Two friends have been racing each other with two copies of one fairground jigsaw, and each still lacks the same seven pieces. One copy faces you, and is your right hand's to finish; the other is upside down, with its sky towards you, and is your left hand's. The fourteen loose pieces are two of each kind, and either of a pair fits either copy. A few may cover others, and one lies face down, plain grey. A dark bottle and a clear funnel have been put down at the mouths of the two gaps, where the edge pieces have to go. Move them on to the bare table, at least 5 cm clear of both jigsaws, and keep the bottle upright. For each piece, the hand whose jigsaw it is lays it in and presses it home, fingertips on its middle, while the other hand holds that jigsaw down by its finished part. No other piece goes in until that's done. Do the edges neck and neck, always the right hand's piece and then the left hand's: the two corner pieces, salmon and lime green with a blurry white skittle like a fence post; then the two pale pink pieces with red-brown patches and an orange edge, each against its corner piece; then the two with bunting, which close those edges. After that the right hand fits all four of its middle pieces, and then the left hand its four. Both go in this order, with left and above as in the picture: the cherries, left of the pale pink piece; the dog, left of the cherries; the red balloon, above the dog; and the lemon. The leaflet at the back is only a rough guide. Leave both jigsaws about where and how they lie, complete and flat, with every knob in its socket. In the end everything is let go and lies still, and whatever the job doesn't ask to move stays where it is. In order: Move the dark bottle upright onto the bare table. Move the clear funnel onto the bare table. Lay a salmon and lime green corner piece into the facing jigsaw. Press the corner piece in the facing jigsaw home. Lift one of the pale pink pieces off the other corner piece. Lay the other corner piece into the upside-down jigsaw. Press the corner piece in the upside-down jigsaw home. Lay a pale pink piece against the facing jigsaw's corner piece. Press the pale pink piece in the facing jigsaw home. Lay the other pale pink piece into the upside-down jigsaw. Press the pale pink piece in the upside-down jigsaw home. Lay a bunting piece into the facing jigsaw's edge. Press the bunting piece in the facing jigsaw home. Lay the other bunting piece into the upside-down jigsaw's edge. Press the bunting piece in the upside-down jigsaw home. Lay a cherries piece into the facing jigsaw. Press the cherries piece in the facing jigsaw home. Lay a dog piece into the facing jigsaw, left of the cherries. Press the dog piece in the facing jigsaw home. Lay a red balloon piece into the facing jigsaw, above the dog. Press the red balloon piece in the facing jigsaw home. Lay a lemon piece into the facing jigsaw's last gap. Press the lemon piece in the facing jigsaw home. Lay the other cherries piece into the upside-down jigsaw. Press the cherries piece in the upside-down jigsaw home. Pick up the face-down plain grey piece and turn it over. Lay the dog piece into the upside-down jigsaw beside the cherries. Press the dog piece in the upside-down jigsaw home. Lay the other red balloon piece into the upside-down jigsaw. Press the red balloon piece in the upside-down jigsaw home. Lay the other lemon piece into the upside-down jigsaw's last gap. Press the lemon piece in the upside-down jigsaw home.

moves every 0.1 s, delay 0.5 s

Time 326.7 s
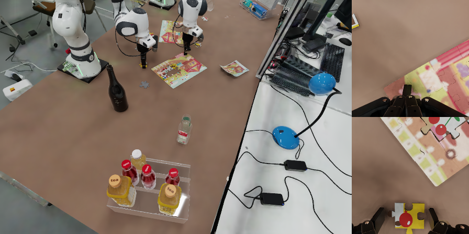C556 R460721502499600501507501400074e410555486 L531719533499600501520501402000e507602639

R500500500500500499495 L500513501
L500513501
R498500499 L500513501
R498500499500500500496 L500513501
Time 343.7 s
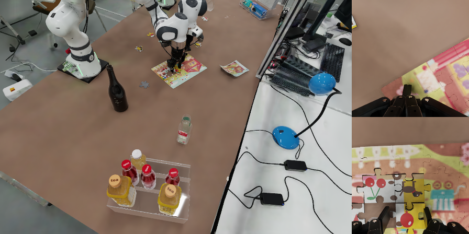C556 R514720492499600500576501565058e433570474 L531719532501600501520501402000e507603639

R499499499 L498514505
R498499499 L498514505
R498499499 L498514505
R498499499 L498514505
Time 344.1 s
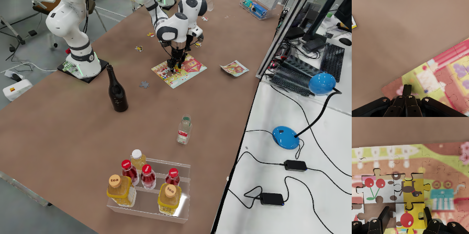C556 R514720492499600500577501564058e433570474 L531719532501600501520501402000e507603639

R498499499 L498514505
R498499499 L498514505
R498499499 L498514505
R498499499 L498514505
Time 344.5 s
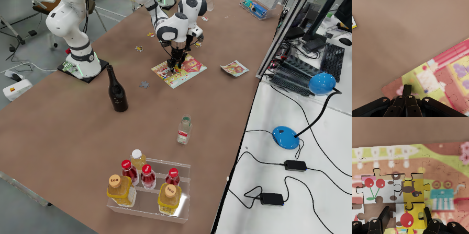C556 R514720492499600499577501564058e433570474 L531719532501600501520501402000e507603639

R498499499 L498514505
R498499500 L498514505
R498499500 L498514505
R498499500 L498514505
R498499500 L498514505
R498499500 L498514505
R498499500 L498514505
L498514505
L498514505
L498514505
L498514505
L498514505
L498514505
L498514505
L498514505
L498514505
L498514505
L498514505
R501500501 L498514505
L498514505
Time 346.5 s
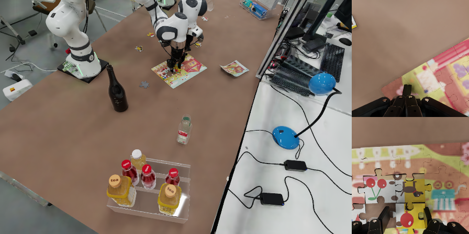C556 R514719491499600499577501564058e433570474 L531719532501600501520501402000e507603639

L498514505
L498514505
L498514505
L498514505
L498514505
L498514505
L498514505
L498514505
L498514505
L498514505
L498514505
L498514505
L498514505
L498514505
L498514505
L498514505
L498514505
R501501500500499500514 L498514505
L498514505
L498514505
R500501500500499500496 L498514505
R500501499500499500488 L498514505
R500501499500499500488 L498514505
L498514505
L498514505
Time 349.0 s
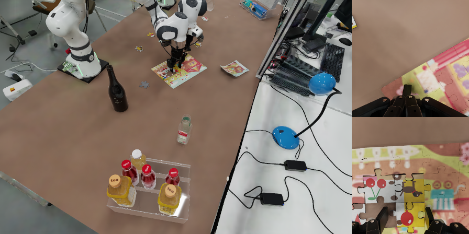C556 R514719492499600499577501564068e433570475 L531719532501600501520501402000e507603639

L498514505
L498514505
R500497500501500500505 L498514505
R500494500501500500505 L498514505
